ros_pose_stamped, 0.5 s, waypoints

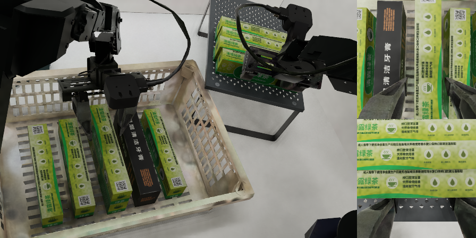R 358 -220 160, 49 -14 -86, -27 -96 0, 69. L 283 100 90, -44 -7 -90, -16 99 1, 50. Camera -118 201 713, 54 -31 -78, -18 -95 26
right_pose: {position: {x: 0.3579, y: -0.2198, z: 0.1602}, orientation: {x: 0.956, y: -0.131, z: 0.261, w: 0.037}}
right_gripper: {position: 0.0690}
left_pose: {position: {x: 0.2832, y: 0.0997, z: 0.0903}, orientation: {x: 0.081, y: -0.971, z: 0.015, w: 0.226}}
left_gripper: {position: 0.0495}

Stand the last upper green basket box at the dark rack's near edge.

right_pose: {position: {x: 0.3901, y: -0.2269, z: 0.1597}, orientation: {x: 0.956, y: -0.129, z: 0.261, w: 0.037}}
left_pose: {position: {x: 0.2815, y: 0.1001, z: 0.0848}, orientation: {x: 0.078, y: -0.971, z: 0.013, w: 0.227}}
left_gripper: {position: 0.0000}
